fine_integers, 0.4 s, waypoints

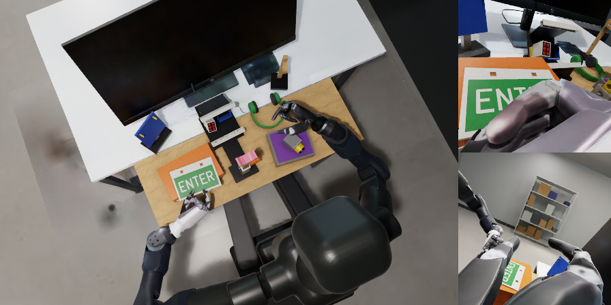R 392 -95 339, -7 98 17, 92 0 39, 34, tips 16 90 172, 17 140 186, 0 92 117, -19 97 120, -36 104 117. L 338 210 121, 81 -48 -33, -40 -87 30, 32, tips -3 92 164, -2 143 176, 10 97 113, 24 100 112, 41 104 109. Camera 177 167 1456, 18 -8 -98, -44 -90 0
39226,-9486,33949,-8280,-13676,-15455,3416,1615,9031,17164,1672,14047,18621,-5,9248,11696,-1854,9743,11985,-3590,10354,11691,33765,21037,12067,22193,-2377,14322,3173,-341,9220,16402,-249,14333,17566,965,9704,11267,2437,10015,11218,4119,10385,10869

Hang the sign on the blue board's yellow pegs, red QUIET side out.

39204,-9473,33935,-8318,-13698,-15509,3331,1615,9029,17165,1672,14048,18621,-4,9249,11691,-1854,9743,11985,-3590,10354,11691,30404,19330,11822,19811,2839,12782,2954,-343,9214,16403,-249,14338,17567,965,9704,11266,2436,10015,11217,4117,10386,10863
